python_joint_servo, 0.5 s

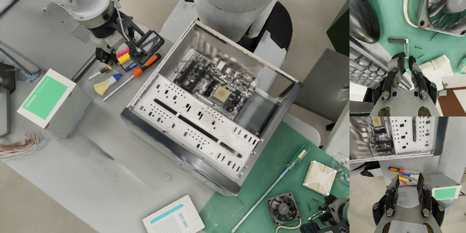R joints 19 -40 -18 -120 -2 -11 61, 338 -93 236, 6 34 -94, 99 -17 0, 49. L joints 39 -29 -21 -56 28 -35 -53, 372 546 15, 0 0 -100, -55 -84 0, 7. Camera 539 153 862, -22 -13 -97, -50 86 0
right.servo_j([0.330, -0.693, -0.306, -2.090, -0.031, -0.186, 1.064])
right.gripper.move(0.049)
left.servo_j([0.674, -0.513, -0.360, -0.985, 0.496, -0.616, -0.919])
left.gripper.move(0.007)

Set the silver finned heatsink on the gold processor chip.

right.servo_j([0.331, -0.692, -0.304, -2.088, -0.030, -0.189, 1.064])
right.gripper.move(0.050)
left.servo_j([0.676, -0.513, -0.363, -0.991, 0.495, -0.611, -0.922])
left.gripper.move(0.026)
